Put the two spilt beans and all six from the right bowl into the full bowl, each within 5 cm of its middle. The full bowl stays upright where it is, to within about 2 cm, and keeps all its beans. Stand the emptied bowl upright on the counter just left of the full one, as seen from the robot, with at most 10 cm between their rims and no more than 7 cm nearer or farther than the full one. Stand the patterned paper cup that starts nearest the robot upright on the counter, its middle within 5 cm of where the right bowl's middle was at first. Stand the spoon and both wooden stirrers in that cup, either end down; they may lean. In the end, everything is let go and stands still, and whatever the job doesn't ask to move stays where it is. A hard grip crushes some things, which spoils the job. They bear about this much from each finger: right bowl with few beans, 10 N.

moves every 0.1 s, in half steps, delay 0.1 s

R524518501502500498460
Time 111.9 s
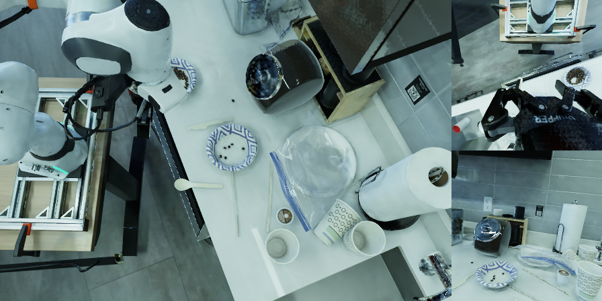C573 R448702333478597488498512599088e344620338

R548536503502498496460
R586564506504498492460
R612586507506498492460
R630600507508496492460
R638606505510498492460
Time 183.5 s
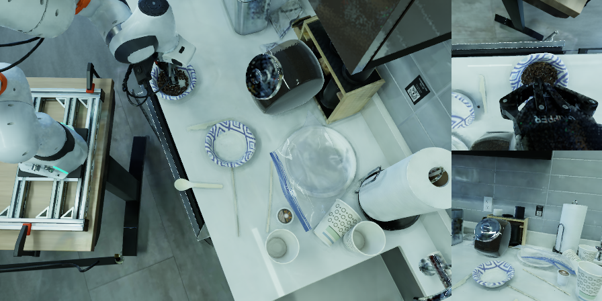C573 R453759391497600498466501594007e378618345

R506504512504502496493
R502504508
R500504504
hold
hold
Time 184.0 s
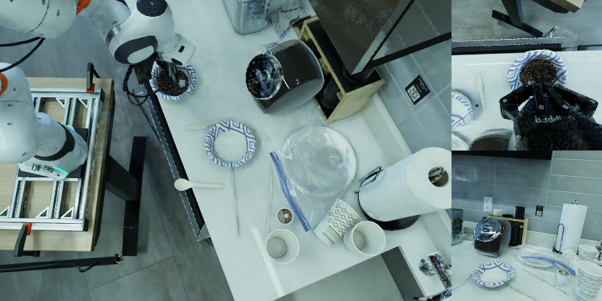C573 R454760393499600500467500594007e379618345

hold
hold
R500498498500500500514
R500498498500498500514
R504470492500498500513
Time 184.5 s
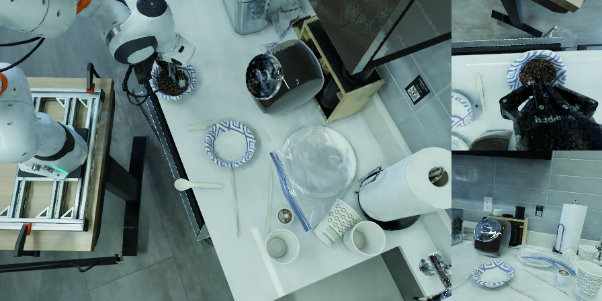C573 R454760393499600500467500594012e379618345

R510444486
R525434465482490488500
R537430443462480479500
R554446415445474469500
R564460399433472462500
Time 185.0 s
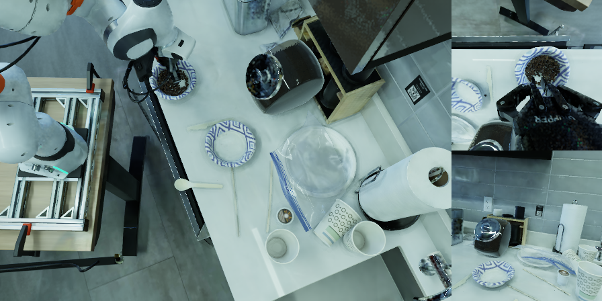C573 R457754389506599492462510592021e375618344

R575472390429472458500
R583476388427470456500
R587480390427470456500
R591482392427470456500
R584488410435474458500
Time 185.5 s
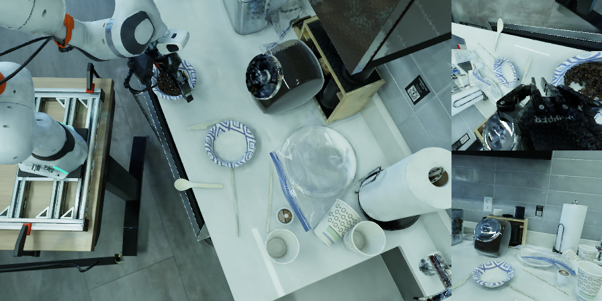C573 R469750369538581454454559567021e375618345

R576492426441476461500
R559510453461484473500
R545524475478490483500
R534520489490496492500
R532506495494498494500
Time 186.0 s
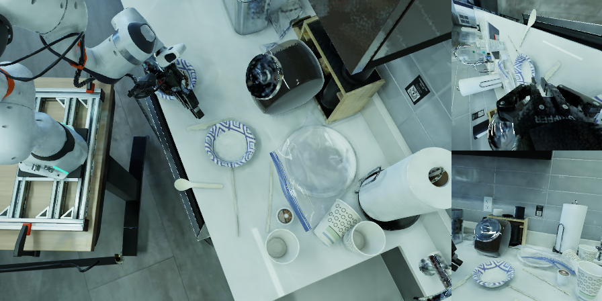C573 R477752357556558441459582541021e386620347

R530494499494500494500
R528488499496500492500
R524488499496498494500
R522488499496498494500
R518492498496500496500
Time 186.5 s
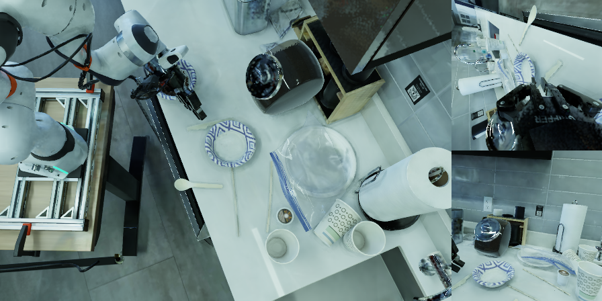C573 R479753357557557440460582540021e389621347

R512496498
R506500498
hold
hold
hold
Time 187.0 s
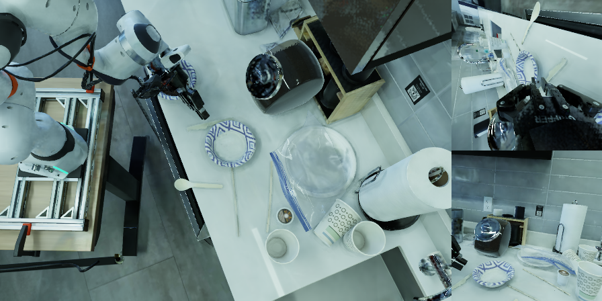C573 R481753357558555439462584539021e390621348

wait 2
R512512488
R525526479
R535538467
R537544463
R535544465
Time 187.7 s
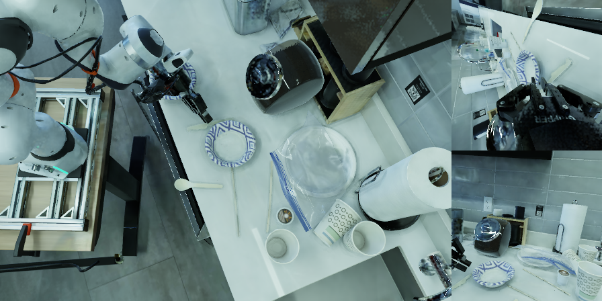C573 R484755353559554440462584538021e393622347

R531538473
R524532481
R520524486
R512518492
R510514492
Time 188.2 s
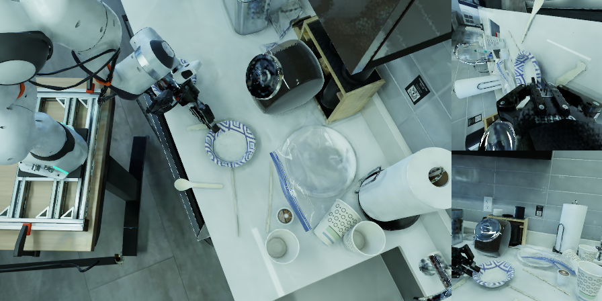C573 R489760348558554439462584538021e401625346

R510514492
R512514490
R512516488
R510516488
R506514492
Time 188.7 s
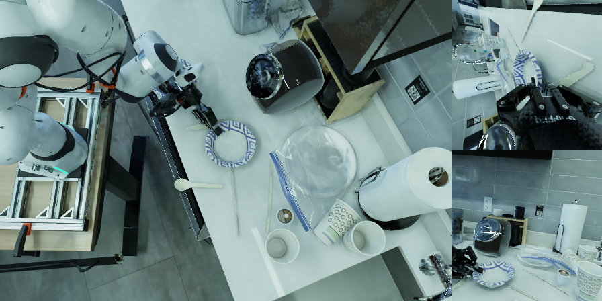C573 R491762347558554439462584538021e403626345

R502510496
R502508500
R500506500
R500506502
R500506502
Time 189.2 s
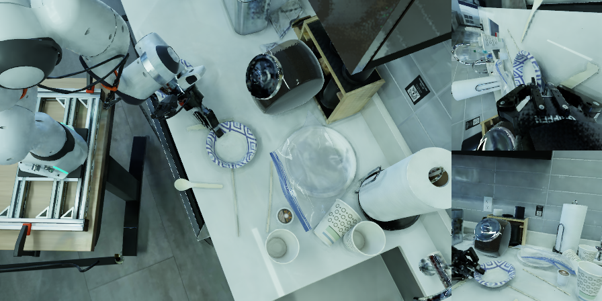C573 R492763346558554439462584538021e404627345

R500504504
R500502504
R500500504
R500500504
hold
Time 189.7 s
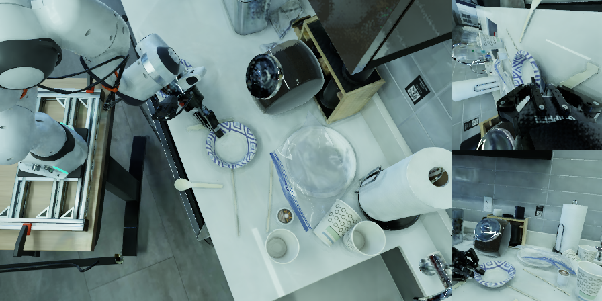C573 R492763346557555439462584539021e405627345

hold
hold
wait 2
R502502496500500500492
R506504492500500500492
R506506492500500500495
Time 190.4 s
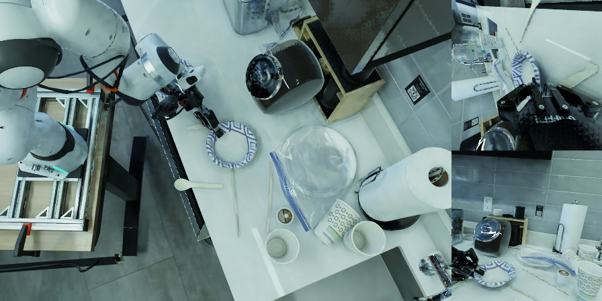C573 R492763346558555439462584539015e405627345

R504508494
R502506498
R502506500
hold
hold
